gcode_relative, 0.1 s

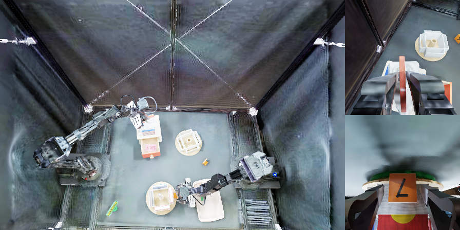R -137 -43 40, -11 77 -63, -99 -15 0, 51. L 252 139 258, 26 -60 -76, -92 -40 0, 10. Camera -224 9 1256, 44 -1 -90, 1 -100 2

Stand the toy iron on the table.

T1 G91 G1 X2.0 Y-9.4 Z8.7 A0.0 B0.0 C0.0 S52.4
T2 G91 G1 X-1.6 Y1.7 Z10.5 A0.2 B0.2 C-0.1 S0.0
